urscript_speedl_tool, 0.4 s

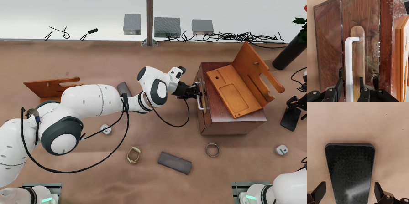R 833 998 425, -21 92 -32, 83 0 -56, 88. L 253 872 481, 83 55 3, 55 -83 2, 34. Camera 1021, 2 89 45, 100 -2 0

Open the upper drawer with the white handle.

speedl(in_tool([0.006, -0.001, 0.017, 0.00, 0.00, 0.00]), a=5) # right
rq_move(1) # right
speedl(in_tool([0.000, -0.001, 0.000, 0.00, 0.00, -0.01]), a=5) # left
rq_move(255) # left
